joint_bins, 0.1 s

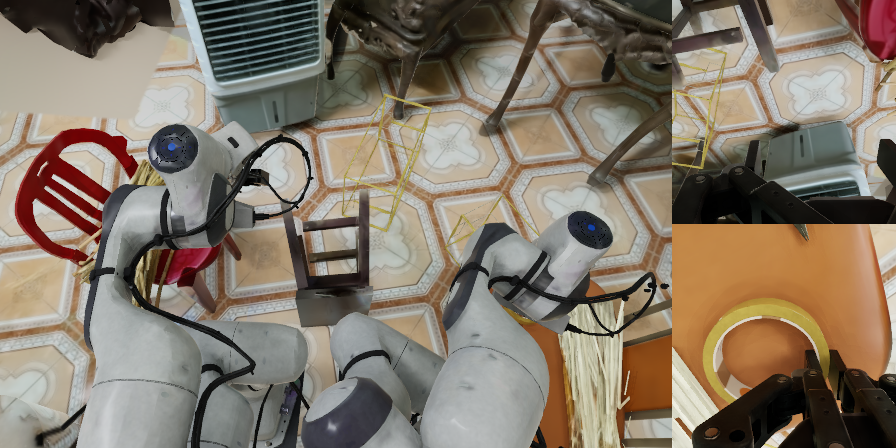R joints -27 -45 -29 -162 -21 123 -14, 197 -412 440, 7 -4 -100, 43 90 0, 12. L joints 2 -63 9 -162 5 127 4, 348 203 584, 48 0 -88, -2 100 -1, 88. Camera -155 -40 1311, 49 3 -87, 8 -100 1

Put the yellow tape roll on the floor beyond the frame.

133 134 133 138 133 124 135 0 128 128 128 128 128 128 128 255
